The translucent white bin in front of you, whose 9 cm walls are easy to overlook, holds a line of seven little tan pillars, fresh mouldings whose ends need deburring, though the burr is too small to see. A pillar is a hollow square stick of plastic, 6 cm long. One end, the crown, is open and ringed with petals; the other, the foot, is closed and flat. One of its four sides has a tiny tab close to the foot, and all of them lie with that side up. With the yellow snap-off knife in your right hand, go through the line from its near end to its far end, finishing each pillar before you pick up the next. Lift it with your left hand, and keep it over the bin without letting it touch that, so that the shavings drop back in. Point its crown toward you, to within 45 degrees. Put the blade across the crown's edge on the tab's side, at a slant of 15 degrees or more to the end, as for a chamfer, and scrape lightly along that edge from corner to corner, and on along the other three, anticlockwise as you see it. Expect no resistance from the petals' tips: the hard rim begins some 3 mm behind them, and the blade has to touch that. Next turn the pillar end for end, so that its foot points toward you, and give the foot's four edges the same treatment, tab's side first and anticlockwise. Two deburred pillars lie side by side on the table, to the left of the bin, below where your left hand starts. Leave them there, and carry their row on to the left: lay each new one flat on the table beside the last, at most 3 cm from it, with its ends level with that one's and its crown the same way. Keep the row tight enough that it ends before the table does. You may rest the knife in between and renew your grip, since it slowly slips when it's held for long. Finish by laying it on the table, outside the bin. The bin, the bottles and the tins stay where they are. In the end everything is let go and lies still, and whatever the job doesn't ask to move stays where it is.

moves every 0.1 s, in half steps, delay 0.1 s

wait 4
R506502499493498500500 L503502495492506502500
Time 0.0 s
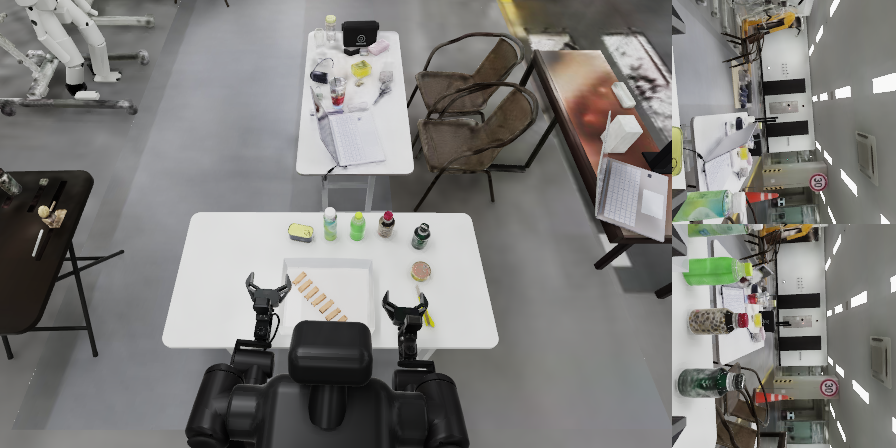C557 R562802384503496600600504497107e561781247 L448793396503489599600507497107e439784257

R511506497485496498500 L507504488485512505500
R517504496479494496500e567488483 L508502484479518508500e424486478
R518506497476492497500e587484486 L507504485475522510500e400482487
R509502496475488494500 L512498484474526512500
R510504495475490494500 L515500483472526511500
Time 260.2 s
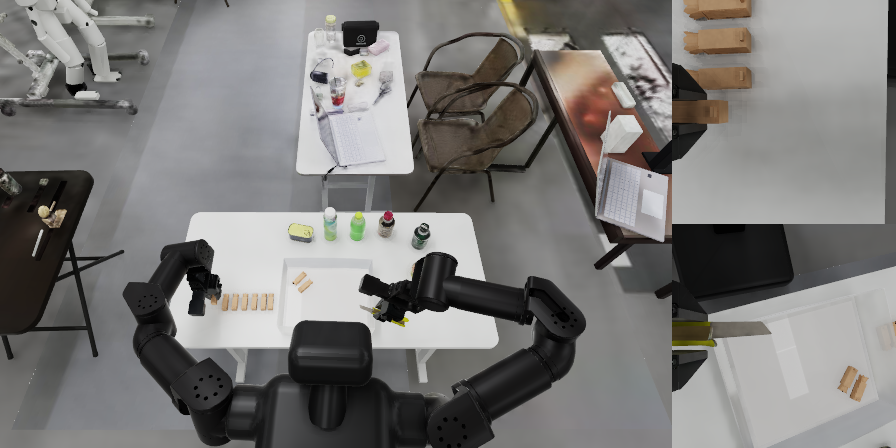C557 R536784354467594511529499596023e619698314 L393834385500600499400500497017e393733328

L495508504
L496506502
L496502502
L496500502
L496500502
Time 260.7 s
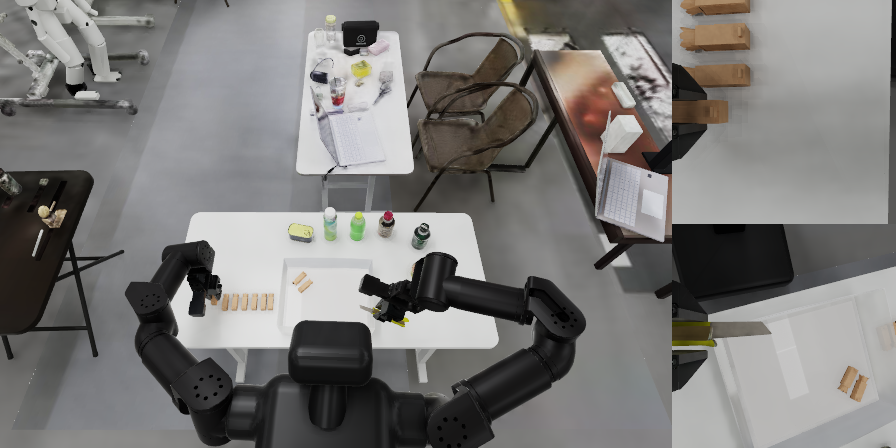C557 R536784353467594511529499596023e619698314 L392835385500600499400500497017e394733328

L496500502
L496500502
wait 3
L499512490
L498524480
L499528478
L501526487
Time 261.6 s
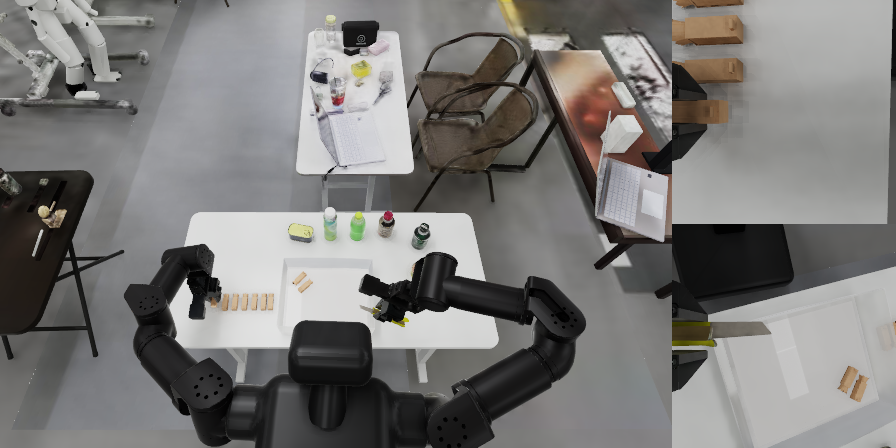C557 R536784353467594511529499596023e619698314 L392839383499600499400499496017e393734327

L503520495
L504516498
L503510499
L503508499
L502504501500500500514
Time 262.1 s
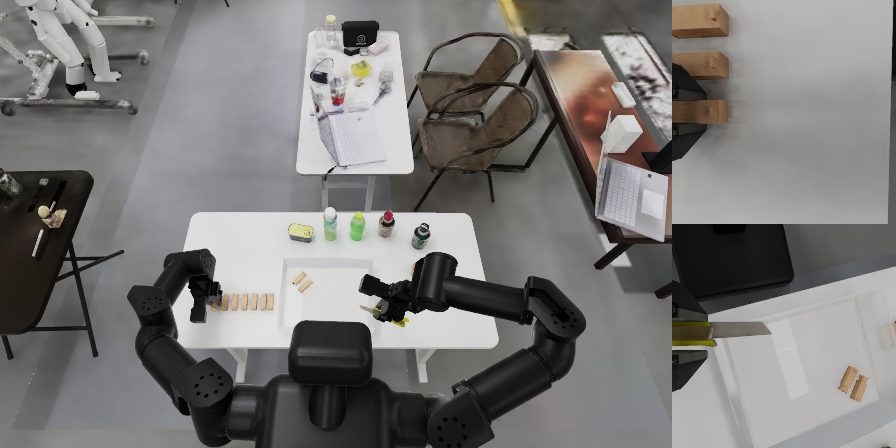C557 R536784353467594511529499596023e619698314 L392842382500600499400500496017e394736326

L502504501500500500508
L503504499500500500506
hold
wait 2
L504474500
L506448501
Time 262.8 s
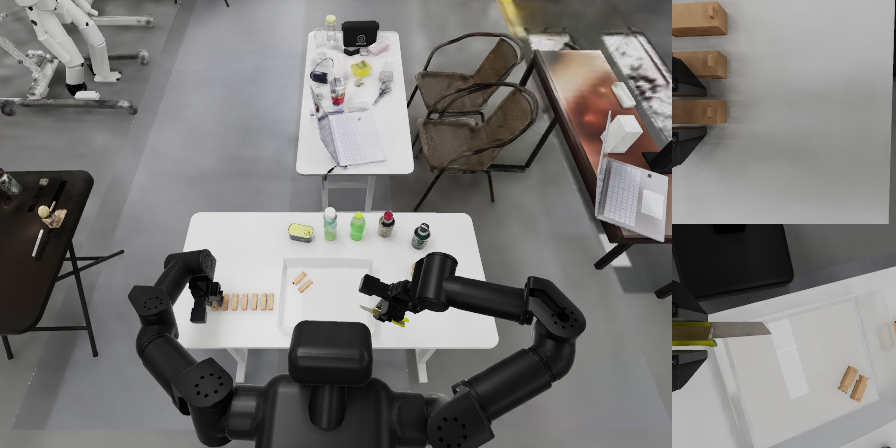C557 R536784353467594511529499596023e619698314 L393841381500600499400499496025e393734326

L522414509504506498505
L541394514505514496505
L567396521508518491500
L581408525510518487500
L577436520509516489500
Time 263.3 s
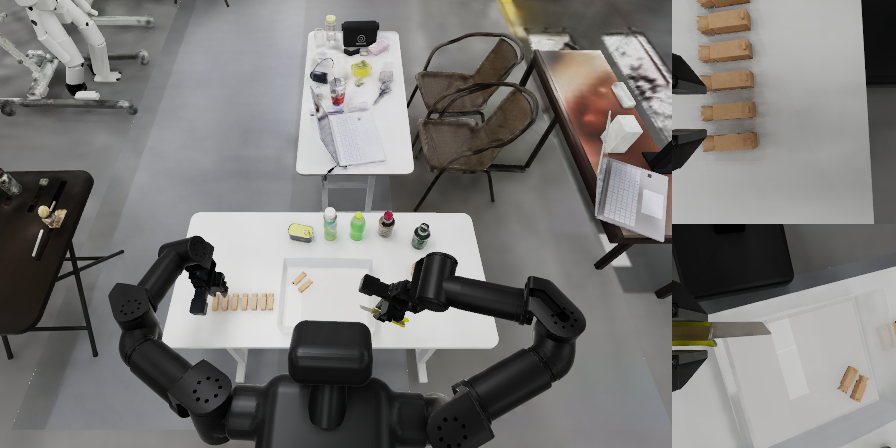C557 R536784353467594511529499596023e619698314 L405819384505600502400505507029e387727323

L567454518509512489500
L564464514508510491500
L542474512506506494500
L548480513507508493500
L563482516510510492500
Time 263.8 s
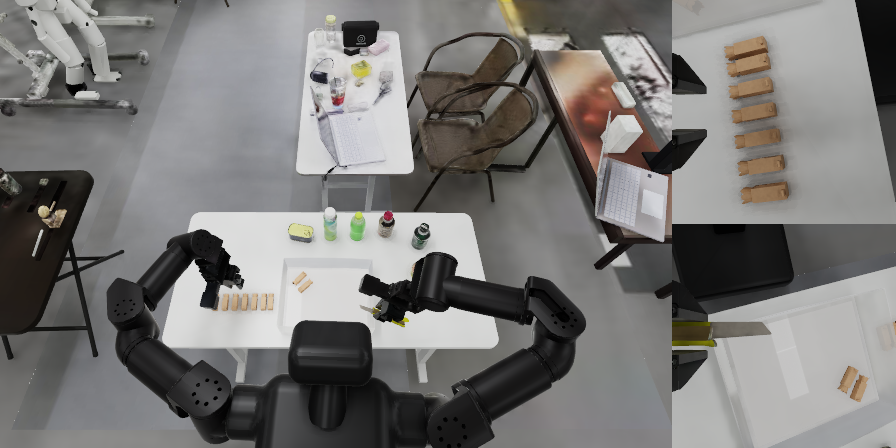C557 R536784353467594511529499596023e619698314 L419812387512599508402511515029e387724323

L575480516511510490500
L573484515509510489500
L574488518510512487500
L568492516511512490500
L567498513511512493500
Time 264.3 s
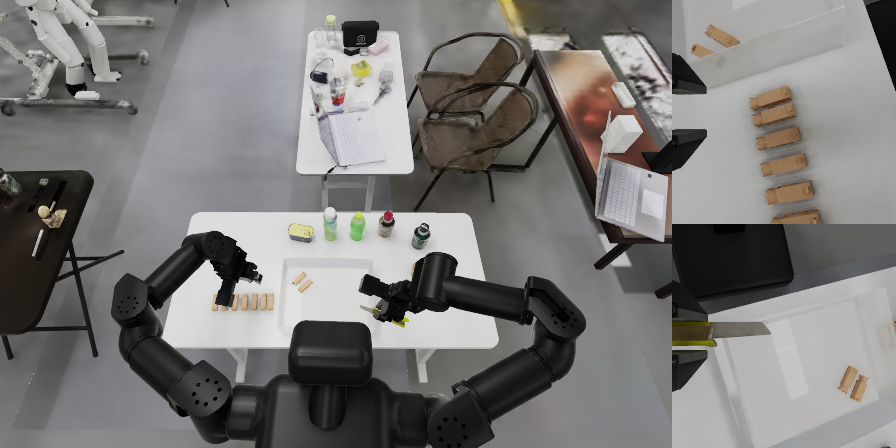C557 R536784353467594511529499596023e619698314 L437808391522596515405518526029e388725325

L573502512510514492500
L565502510509514494500
L560510509507516500500
L565516510505518503500
L556514509503514502500
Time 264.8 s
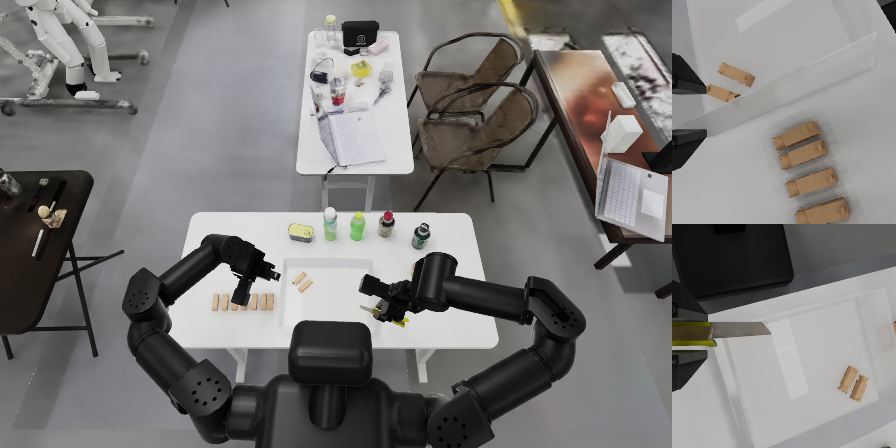C557 R536784353467594511529499596023e619698314 L454810394527594519410518540029e394727330

L549518512500514507500
L555526513497516512500
L547518508497512508500
L535520508498510511500
L532532508494514517500
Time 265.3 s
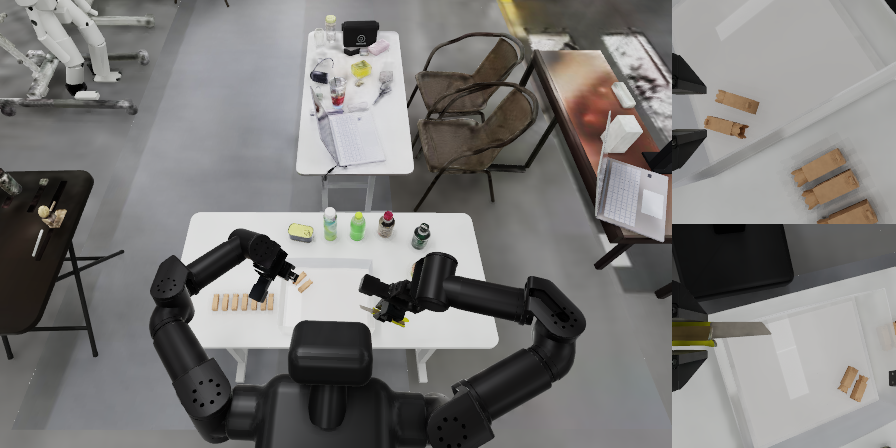C557 R536784353467594511529499596023e619698314 L465815397522596515413512549029e408728339

L541536507491518518500
L530534509493514519500
L519532507493514519500
L517530503491516518500
L507528504491516518500
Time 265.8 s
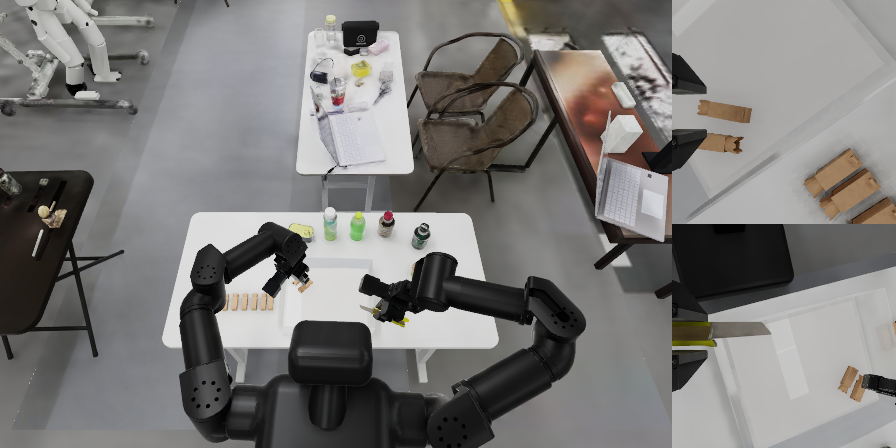C557 R536784353467594511529499596023e619698314 L473824397508600505421503561029e427729347

L505524503492518516500
L501514503496512510500
L498512503499510506500
L495514504500510504500
L502510501501508503500
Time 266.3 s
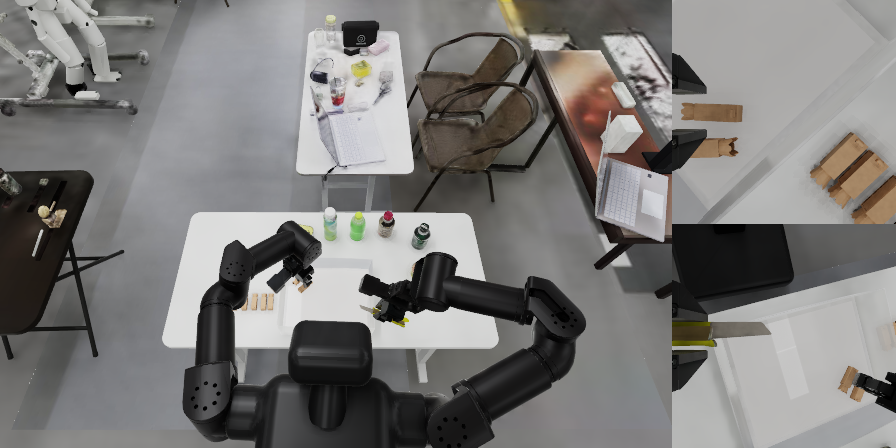C557 R536784353467594511529499596023e619698314 L474829398501600500428500570029e439729349

L501510503
L501512503
L500510500
L497510501
L499510502
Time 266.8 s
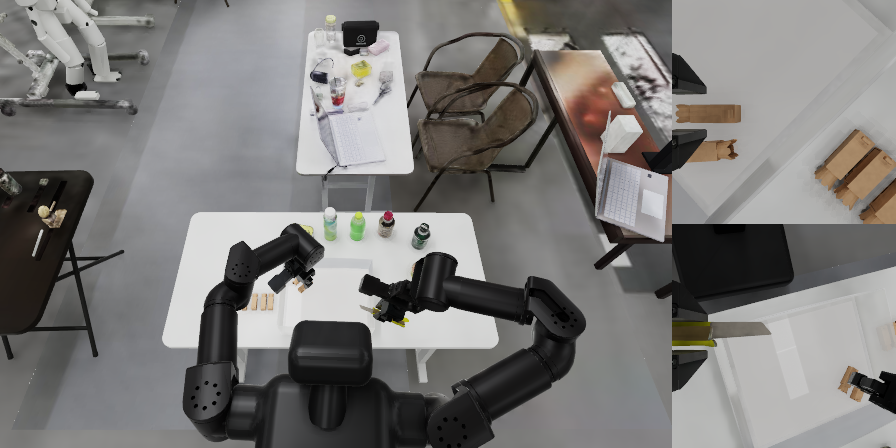C557 R536784353467594511529499596023e619698314 L474831398500600501429500571029e441730349

L500508500
hold
hold
hold
L501516503502500504500
L502530504505502508500
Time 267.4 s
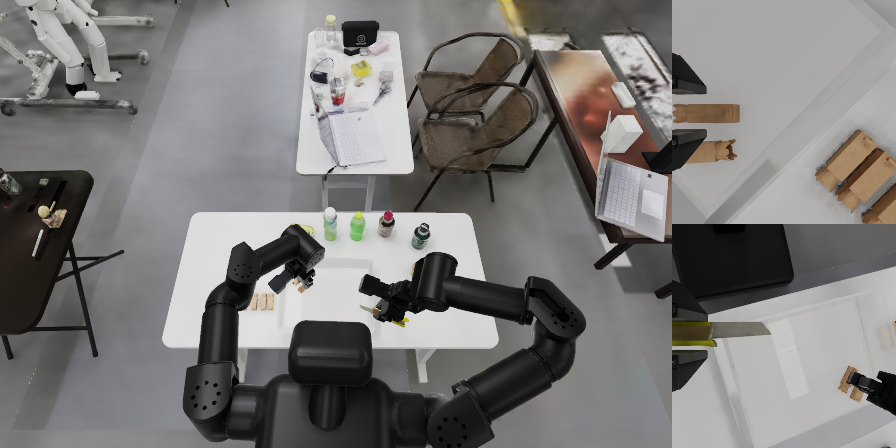C557 R536784353467594511529499596023e619698314 L474833398499600502429499571029e443731349

L503536499505502508500
L500534500
L497526501
L497520501
L497512501
